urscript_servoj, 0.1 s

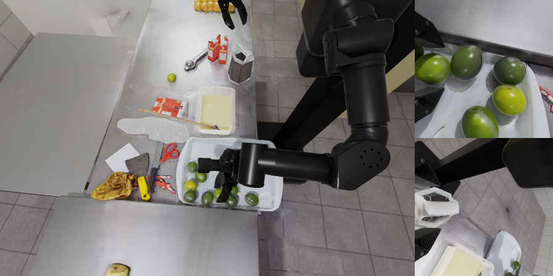R joints -35 -66 33 -113 -32 4 97, 286 -178 276, -46 62 -64, 81 59 -1, 61. L joints 13 66 8 -101 91 64 47, 336 561 31, 21 37 -91, 17 -93 -33, 60. Camera 366 705 857, 4 -44 -90, -100 -7 -1
servoj([-0.6108, -1.1538, 0.5719, -1.9747, -0.5522, 0.0689, 1.6897]) # right
rq_move(103) # right
servoj([0.2321, 1.1527, 0.1370, -1.7559, 1.5850, 1.1114, 0.8287]) # left
rq_move(106) # left

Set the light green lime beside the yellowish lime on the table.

servoj([0.2265, 1.1473, 0.1215, -1.7430, 1.5633, 1.0998, 0.8061]) # left
rq_move(113) # left
